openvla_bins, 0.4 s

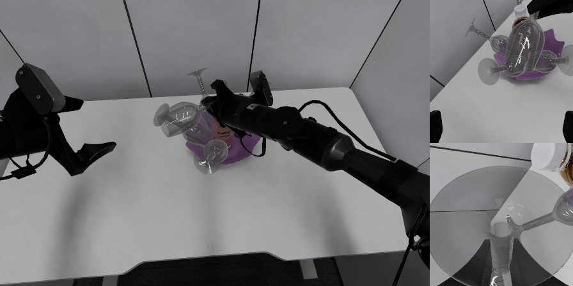R -12 -89 592, -62 -30 72, 39 68 62, 13. L -221 -31 461, 48 -18 86, 64 74 -21, 99. Camera 702, 0 -57 -82

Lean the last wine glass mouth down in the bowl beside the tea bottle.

201 154 132 154 204 141 0 128 128 128 128 129 128 254
